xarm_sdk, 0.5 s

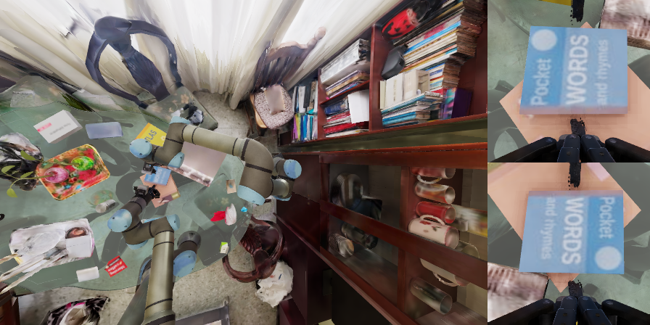R 515 201 51, -15 22 -97, 81 59 1, 0. L 425 323 47, 16 -21 -97, -81 -59 0, 0. Camera 367 -52 996, -17 -16 -97, -59 -77 23
right.set_servo_cartesian([515.2, 201.4, 51.0, 179.5, -15.1, 126.0])
right.set_gripper_position(0)
left.set_servo_cartesian([425.4, 323.5, 47.4, -180.0, -15.2, -53.7])
left.set_gripper_position(0)

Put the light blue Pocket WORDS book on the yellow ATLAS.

right.set_servo_cartesian([511.0, 205.8, 44.2, 179.8, -15.2, 125.9])
right.set_gripper_position(3)
left.set_servo_cartesian([427.6, 319.7, 42.6, -180.0, -15.1, -53.8])
left.set_gripper_position(3)
